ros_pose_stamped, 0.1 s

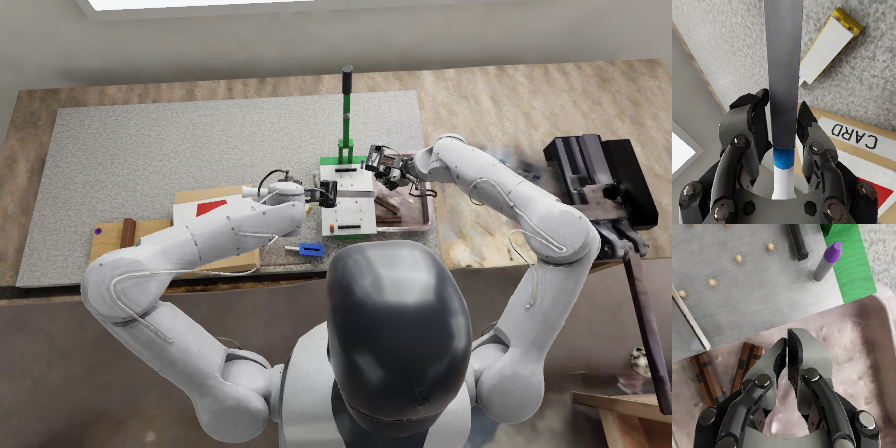R 536 -90 50, 20 58 -79, 94 -33 0, 0. L 474 165 125, 55 6 -83, -83 10 -54, 22. Camera 57 57 1015, 34 -1 -94, -6 -100 -1
right_pose: {position: {x: 0.5355, y: -0.0904, z: 0.0498}, orientation: {x: -0.772, y: -0.547, z: -0.263, w: 0.189}}
right_gripper: {position: 0.0000}
left_pose: {position: {x: 0.4745, y: 0.1649, z: 0.1250}, orientation: {x: -0.649, y: 0.704, z: -0.171, w: 0.233}}
left_gripper: {position: 0.0218}

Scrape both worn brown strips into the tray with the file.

right_pose: {position: {x: 0.5331, y: -0.1126, z: 0.0746}, orientation: {x: -0.773, y: -0.545, z: -0.265, w: 0.187}}
left_pose: {position: {x: 0.4757, y: 0.1682, z: 0.1289}, orientation: {x: -0.650, y: 0.701, z: -0.175, w: 0.234}}
left_gripper: {position: 0.0075}
